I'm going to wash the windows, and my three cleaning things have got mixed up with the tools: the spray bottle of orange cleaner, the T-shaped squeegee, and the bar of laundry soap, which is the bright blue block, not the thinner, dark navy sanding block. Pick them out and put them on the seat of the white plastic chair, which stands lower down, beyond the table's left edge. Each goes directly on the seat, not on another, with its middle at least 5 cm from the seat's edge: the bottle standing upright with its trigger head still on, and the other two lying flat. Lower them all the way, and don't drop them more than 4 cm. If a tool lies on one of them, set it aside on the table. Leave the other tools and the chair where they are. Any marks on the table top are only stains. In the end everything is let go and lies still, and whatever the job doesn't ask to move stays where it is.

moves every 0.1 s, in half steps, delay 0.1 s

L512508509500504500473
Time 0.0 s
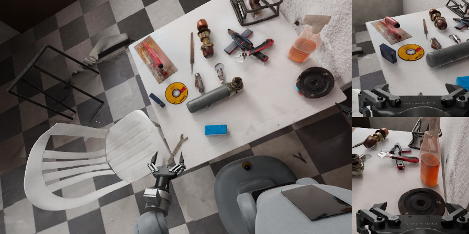C572 R607697309458557571585497553102e641658166 L447698262502559580600501497102e481648119

L523514517498508501473
L535520529497526502479
L543524533495542504494e371478526
L536526533493550508500e346466540
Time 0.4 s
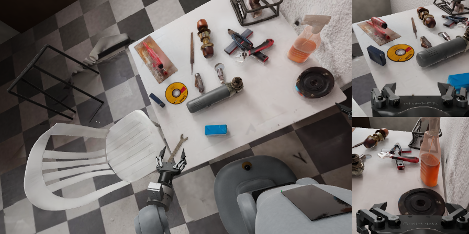C572 R607697309458557571585497553102e641658166 L454700267515561578598503479075e469647123

L536526528490554507500
L530522530493554508500
L527520532493554508500
L526522531492554506500e368458604
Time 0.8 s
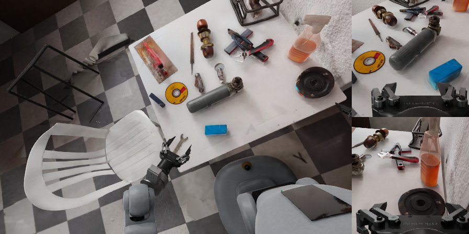C572 R607697309458557571585497553102e641658166 L463705273541566563581505442075e440640137

L527520532493554508500e374444619
L526524528492552509500
L528524526490552507500
L520524523492544506500
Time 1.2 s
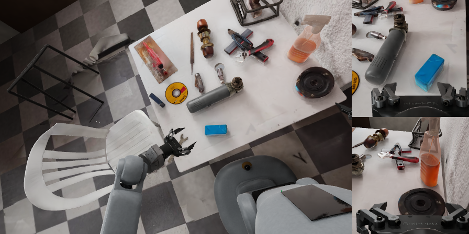C572 R607697309458557571585497553102e641658166 L472708279559570540552504415075e418632160

L501522514493530508500
L517522515495538506500e516618561
L532522526495550506500e528640589
L537526532494552505500
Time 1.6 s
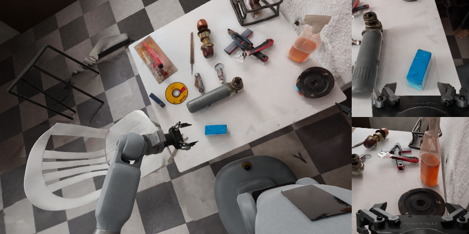C572 R607697309458557571585497553102e641658166 L475713281564575517523502403075e415638179

L536534528495542504500
L540544520497532502500
L533538507498516501500e503506550
L524528505e491484524
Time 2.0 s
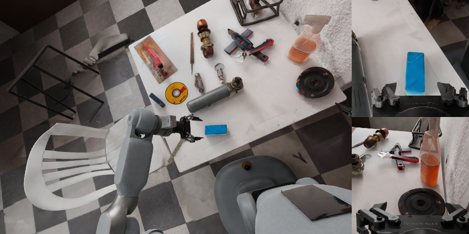C572 R607697309458557571585497553102e641658166 L484720285564576500500500400075e419652195

L504516499
L504506499
hold
hold
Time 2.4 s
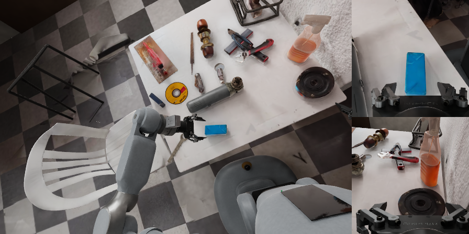C572 R607697309458557571585497553102e641658166 L484722284564577500500500400075e418651197

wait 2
L514512502500502500500
L527524502
L537540499
L540550497498502501500e506510518
L539548495e505506519
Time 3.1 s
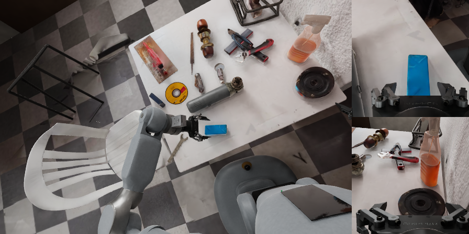C572 R607697309458557571585497553102e641658166 L491729285564577499499500400075e420654200

L532538498
L520530500
L515524496
L505514496498498501460
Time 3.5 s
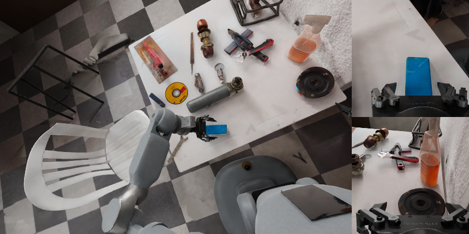C572 R607697309458557571585497553102e641658166 L496735285564577499498500400075e421656202

L502506496498500501460
L499502498500500500460
L500502500500500500460
L500502500500500500460
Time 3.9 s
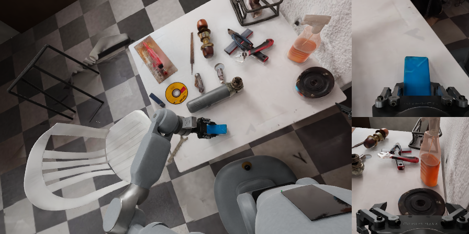C572 R607697309458557571585497553102e641658166 L497736285564577499498500400044e422656202

L500502500500500500460
L500502500500500500460
hold
L500502500
L500502500
L500500500
L500484500
L500468500
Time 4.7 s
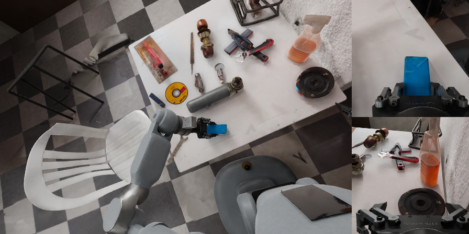C572 R607697309458557571585497553102e641658166 L497735285564577498498499400044e421656202

L488444504
L476430505
L439436509499492498490
L409448509498488497490e469444479
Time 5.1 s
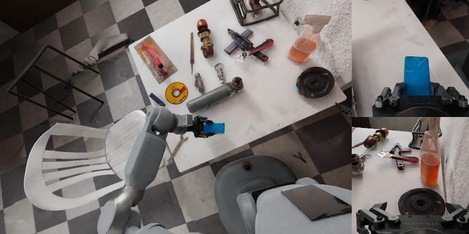C572 R607697309458557571585497553102e641658166 L492723285565576499500499400044e418650200

L376468509495478496490e468438469
L365478508492472496490
L360492502489462496490
L362498500486456495490
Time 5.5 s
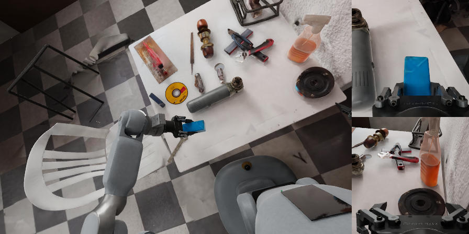C572 R607697309458557571585497553102e641658166 L467718287567574508519493402044e413640194

L360508492482452496490
L361512490482448496490
L359520484483446501490
L361524480484446502490
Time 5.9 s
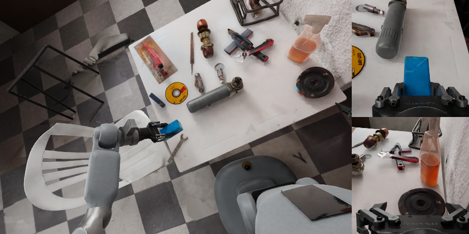C572 R607697309458557571585497553102e641658166 L440720285564574523551482416044e411632186

L365528475485446504490
L367532471485446507490
L373538466486446508490
L378540465489444509490
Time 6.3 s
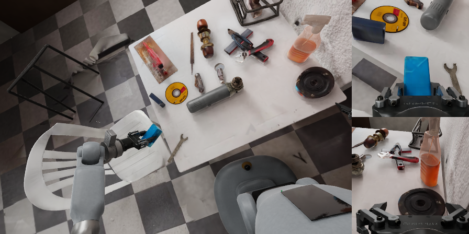C572 R607697309458557571585497553102e641658166 L414726281549578538580477445044e410624179

L386546459490444510490
L392548457490446513490
L403554453491448512490
L413556456494448512490
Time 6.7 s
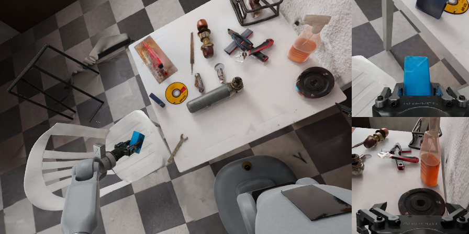C572 R607697309458557571585497553102e641658166 L390736274524584550597482483044e409616176

L421560452495448514490
L426560453497448512490
L433564453499448511490
L438568455501448512490
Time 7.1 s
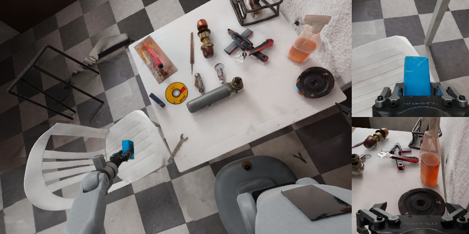C572 R607697309458557571585497553102e641658166 L373749265495585552597492523044e410617174

L447574457504448512490e513560477
L450576458504448512490e521580471
L450580458506446511490
L447582460507446512490
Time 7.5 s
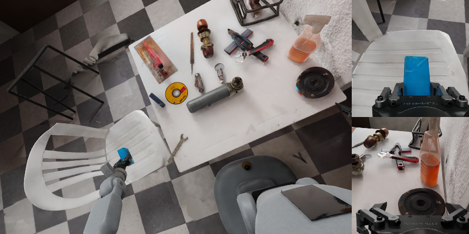C572 R607697309458557571585497553102e641658166 L362765256468582547582499558044e414631171

L455598461507450510490
L456608463507454510490
L461606469505468506490
L469600473502480506490
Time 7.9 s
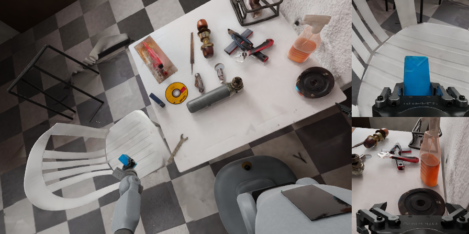C572 R607697309458557571585497553102e641658166 L356787250451578539561499579044e424654173

L471580482501488504490e555586546
L482570486500494503490e549570551
L483546488
L484530489
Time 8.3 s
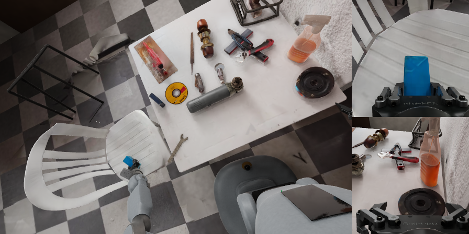C572 R607697309458557571585497553102e641658166 L354801249448577537557499582044e433668181

L487514493
L492504496
L493496498
L497496502
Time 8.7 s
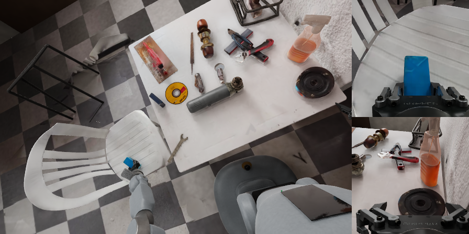C572 R607697309458557571585497553102e641658166 L353804247448577536556500583044e435671185

L497496502
L497496502
L497496502
L497496502
L497496502
L497496502
L496496501
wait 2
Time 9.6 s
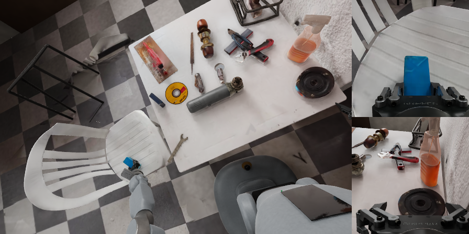C572 R607697309458557571585497553102e641658166 L353804247447577536556500583044e435671185

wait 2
L500502500
L500504500
L500508500
L501508502
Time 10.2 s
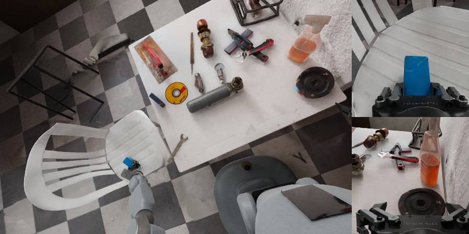C572 R607697309458557571585497553102e641658166 L352804247447577536557500582044e435671185

L502508499
L502508499
L503510500
L501508502
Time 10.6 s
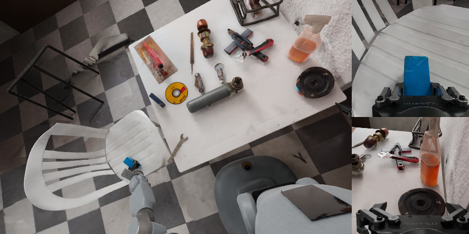C572 R607697309458557571585497553102e641658166 L353805247447577536557500582044e436673187

L500508500
L499508498
L502508499
L502508499
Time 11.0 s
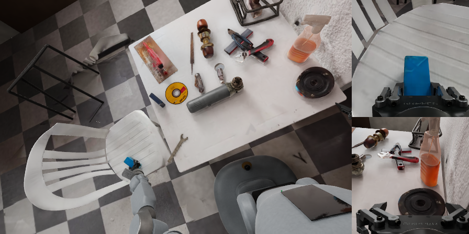C572 R607697309458557571585497553102e641658166 L352806248447577537557500582044e437674189

L502510499
L500500500
L500500500500500500490
hold
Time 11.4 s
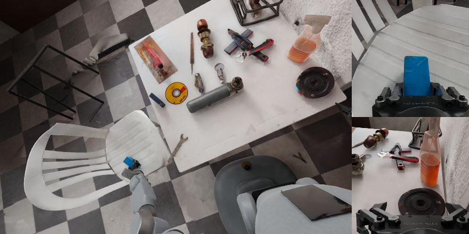C572 R607697309458557571585497553102e641658166 L352806248447576537557500582044e437674190

hold
hold
hold
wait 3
R491506512 L500500500500500500528
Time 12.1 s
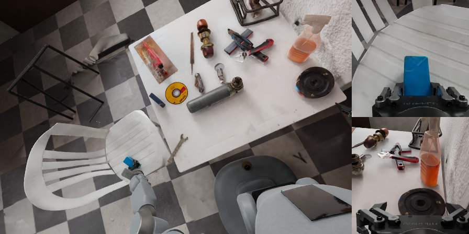C572 R607697309458557571585497553102e641660167 L351806248447576537557500582044e437674190

R484510522500504500500 L500500500500500500528
R471514538497516500500 L511488494500500500525
R459514549493524500500e560504555 L520476487500500500510
R443504554493536498500e648458604 L535458483
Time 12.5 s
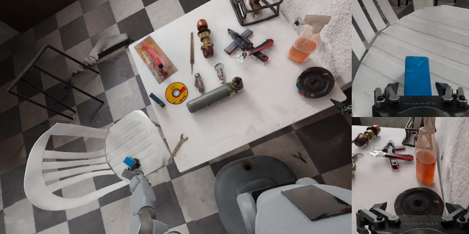C572 R603699317466558574591499542102e644662174 L352804245446576536556501583070e435670184

R442514549490542490500e660470662 L549448488
R434526548492554486500e591536695 L562428493503506498525
R429532555495562484500e515600720 L573412497505510496524
R426540554505566481500e445634704 L577398522506520498518
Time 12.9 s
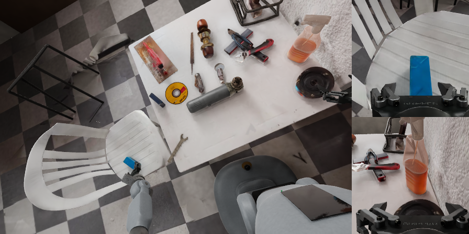C572 R597699327486559580598497519102e654666193 L360790240446576537557500582090e428657168

R421544558516568478500e385650682 L580392542509526498505e464402447
R416548555528564481500e359634641 L574394567512532499500e467412467
R408546551539552485500e345608596 L566402576514538499500
R415552537540532492500 L558406589514542499500
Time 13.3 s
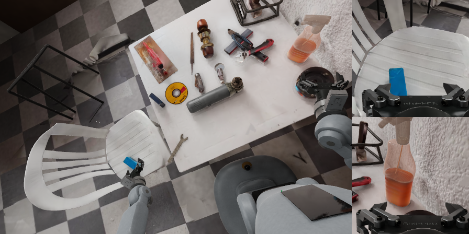C572 R587705339527541587596487477102e639685213 L373768252456572554574494567095e420639160

R454554532538528494500 L557414587513542500500
R470556536539528495500e396532519 L557420595514542502500
R472558539540526497500e388528528 L559426593514542502500
R482562539527518499500 L561426592514540502500
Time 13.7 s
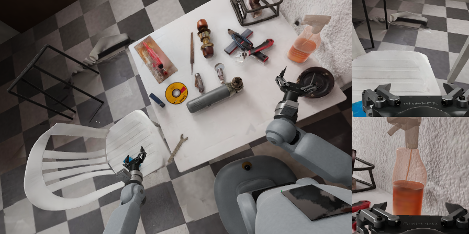C572 R580713346545513588589497455102e618693221 L384752270475565571591490541095e415628164

R491556544516512498500 L562424594514540502500
R504530538506506498500 L569426590514542502500e496492508
R512512531 L571428586512542503500e498502504
R511502517 L576430580514540502500
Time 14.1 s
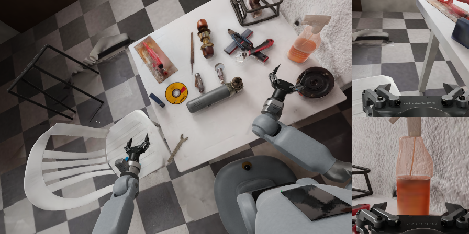C572 R579720353550507587587499450102e609695227 L398737289497557582599489511095e413625167

R506500508 L583428575513540500500
L588430569513540500500
L591428566514540502500
L595428561514540502500
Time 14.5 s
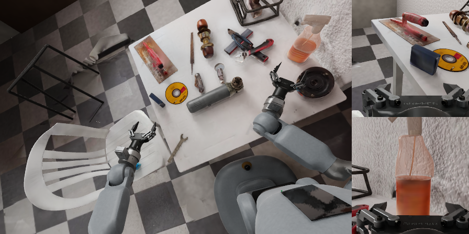C572 R580720354550507586587499450102e609695228 L413724301518550585598491484095e413626169

L597428557514540502500
L594424557513538500500
L594424554513534500500e509548521
L586424553510526500500e509542521
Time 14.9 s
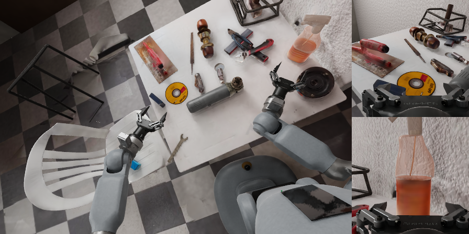C572 R580720354550507586587499450102e609695228 L433709313541543580590495457095e413632172

L582428548507520500500
L567436542506514501500
L558448536503508500500
L542462526
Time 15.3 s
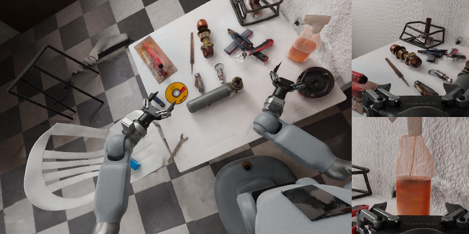C572 R580720354550507586587499450102e609695228 L448695323551540576584497445095e414639177

L534466522
L520484510
L510494503
L502504499
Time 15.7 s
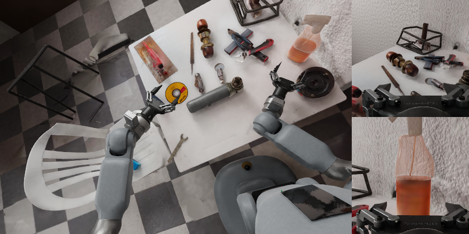C572 R580720354550507586587499450102e609695229 L452691326552539576583498445095e414640179

L502504499
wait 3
R510500520
R518502539
R532500558502498499500
R538504566
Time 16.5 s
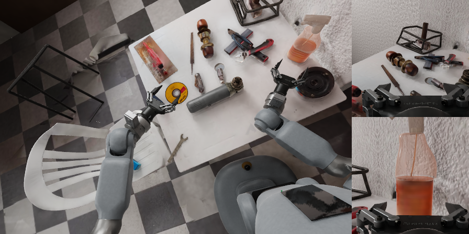C572 R583721361549507587587499451102e610695232 L452691325552539576583497445095e414640179

R540502562
R533502556
R523502540
R519500528
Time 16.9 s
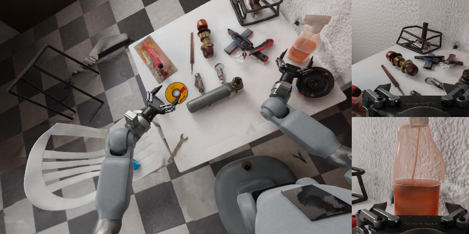C572 R590721372549506587587499451102e611694238 L452691325552539576583497445095e414640179

R508500514500500500460e509496518
R504500505501500502460e508496514
R497498500500500500460
R497500500500500500460
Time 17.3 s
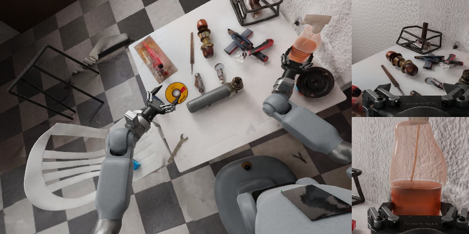C572 R591722374549507587587499451079e612693241 L452691325552539576583497445095e414640179

R497500500500500500460
R499500498500500500460
R499500498500500500460
hold
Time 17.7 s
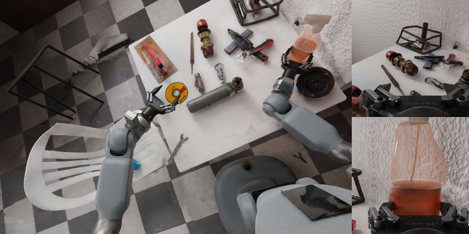C572 R591722374549507587587499451079e613693241 L452691325552539576583497445095e414640179

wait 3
R499484498
R499468498
R488442504
R479426509
R443422518504492499490
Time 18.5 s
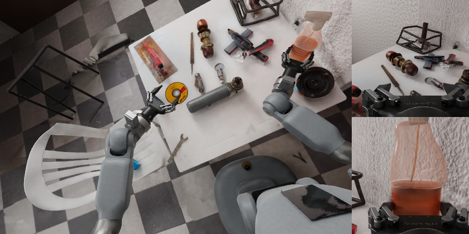C572 R590716374549508587587497451079e613693241 L452691325552539576583497445095e414640179

R412424527504486499490
R381434526502472496490
R370440524502464493490
R367450517503458490490
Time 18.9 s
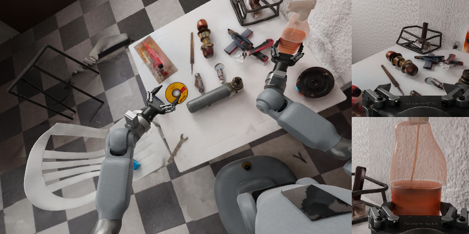C572 R569704378534507594594494467079e611692246 L452691325552539576583497445095e414640179

R367454514503454490490
R368462505503452490490e531486534
R368466498501452492490e528484539
R364472491501452489490
